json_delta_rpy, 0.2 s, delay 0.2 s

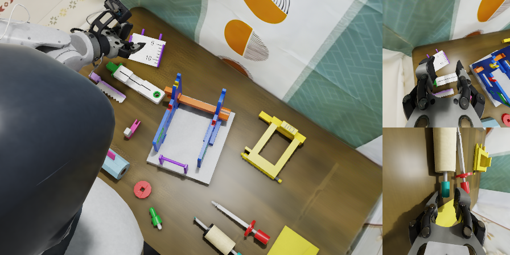R 191 -327 27, 71 41 -58, 66 -8 75, 34. L 512 249 203, 79 -21 -57, -26 -97 0, 47. Camera 113 -203 1105, 28 19 -94, 55 -83 0

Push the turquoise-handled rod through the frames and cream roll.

{"right": {"position": {"x": 0.3, "y": 0.1, "z": 0.9}, "rotation": {"roll": 0.0, "pitch": -0.2, "yaw": 0.0}, "grip": 0.00}}
